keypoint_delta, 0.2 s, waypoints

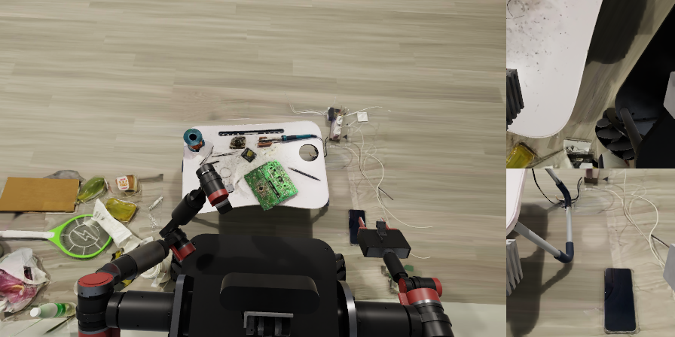R 439 1130 248, 1 64 77, 100 2 -3, 70. L -97 1095 320, 7 100 3, 44 0 -90, 70. Camera 1248, 1 93 37, 100 -1 0

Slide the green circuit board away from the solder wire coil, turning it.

R500500500 L495496500501500495498500504
